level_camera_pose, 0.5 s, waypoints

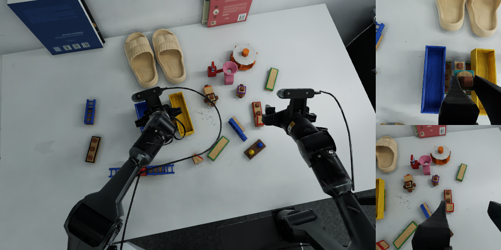R 275 714 271, -1 74 68, 100 -1 2, 67. L -96 801 288, -14 86 49, 95 -2 31, 30. Camera 930, 0 96 29, 100 0 0
R569678318499574568600499502067 L476700322486586549595498531030

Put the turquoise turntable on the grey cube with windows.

R569678318499574568600499502068 L480703322488586549596498528017
